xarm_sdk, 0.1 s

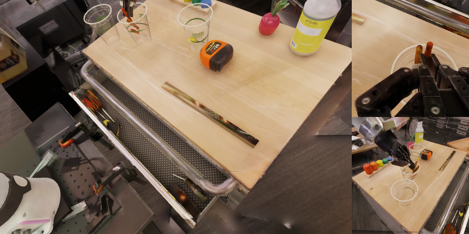R 544 164 119, -61 -32 -72, -47 88 1, 9. Camera 320 -372 451, 20 46 -86, 71 -68 -20
arm.set_servo_cartesian([543.7, 164.0, 119.4, 179.6, -43.8, -151.6])
arm.set_gripper_position(84)

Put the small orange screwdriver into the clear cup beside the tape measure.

arm.set_servo_cartesian([547.6, 171.4, 104.7, 179.7, -42.2, -152.7])
arm.set_gripper_position(0)
